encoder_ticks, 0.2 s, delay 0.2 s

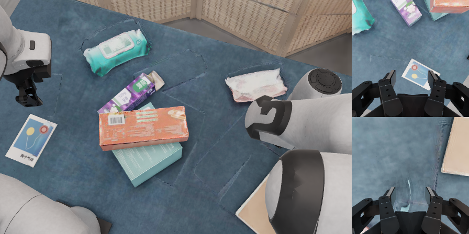R joints 20 18 -12 -141 7 158 60, 473 -194 34, 0 -2 -100, -98 22 0, 50. L joints -7 -45 41 -160 32 119 24, 275 431 228, 0 0 -100, -88 -48 0, 55. Camera 42 -29 1006, 35 14 -93, 37 -93 0
2278,2248,1915,440,2125,3849,2733,50,1973,1532,2516,225,2414,3397,2326,55

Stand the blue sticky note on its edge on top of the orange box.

2265,2269,1937,451,2156,3861,2722,50,1973,1532,2516,225,2414,3400,2326,56
